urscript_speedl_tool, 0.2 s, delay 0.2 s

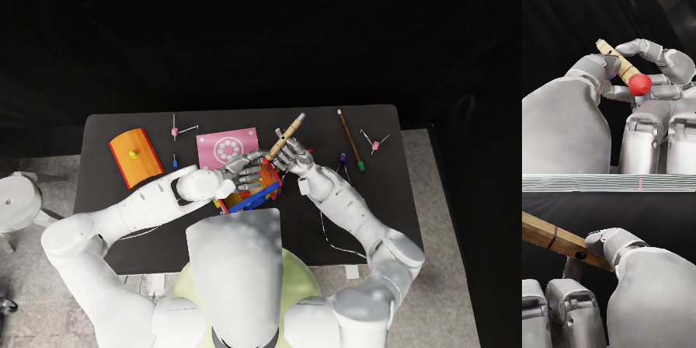R 78 897 423, -40 -92 -4, 73 -29 -61, 13, tips -38 -82 196, -36 -102 195, -20 -74 103, 1 -77 96, 20 -84 87. L 34 915 378, 88 -39 27, 40 92 1, 25, tips -44 76 198, -42 108 198, -20 74 102, 0 76 96, 18 82 86. Camera 1217, 1 94 33, 100 -1 0

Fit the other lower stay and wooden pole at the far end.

speedl(in_tool([0.000, 0.000, 0.002, 0.00, 0.00, 0.00]), a=5) # right
rq_move(255) # right
set_thumb([0.000, 0.000, 0.000]) # right
set_index([0.000, 0.000, 0.000]) # right
set_middle([0.000, 0.000, 0.000]) # right
set_ring([0.000, 0.000, 0.000]) # right
set_little([0.000, 0.000, 0.000]) # right
speedl(in_tool([0.000, 0.000, 0.000, 0.00, 0.00, 0.00]), a=5) # left
rq_move(255) # left
set_thumb([0.015, 0.030, -0.015]) # left
set_index([0.009, -0.025, -0.012]) # left
set_middle([0.000, 0.000, 0.000]) # left
set_ring([0.000, 0.000, 0.000]) # left
set_little([0.000, 0.000, 0.000]) # left
